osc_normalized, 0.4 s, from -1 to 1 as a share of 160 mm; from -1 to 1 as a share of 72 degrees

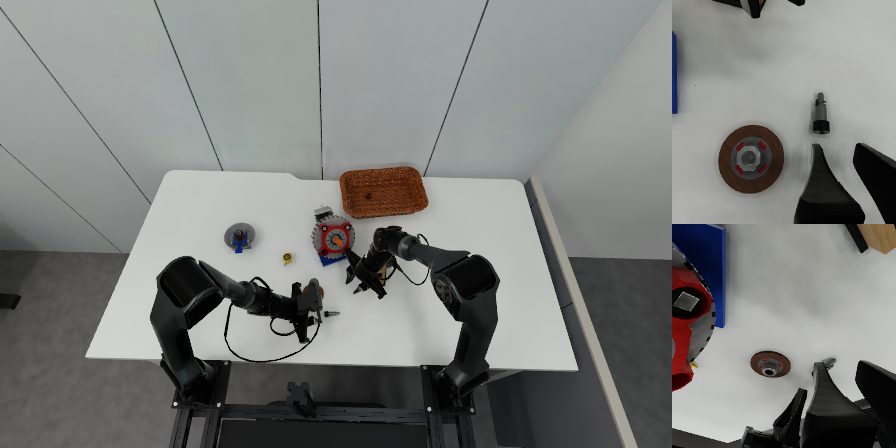R 253 -74 80, -16 34 -93, -77 -63 -10, 29. L 177 32 37, 11 -56 -82, -98 -20 0, 30. Camera -117 -13 1014, 52 -1 -85, 2 -100 2

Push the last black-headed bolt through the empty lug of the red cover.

[0.402, -0.348, 0.164, -0.147, -0.143, 0.383, 0.39, -0.002, 0.001, -0.003, 0.000, 0.000, 0.000, 0.39]
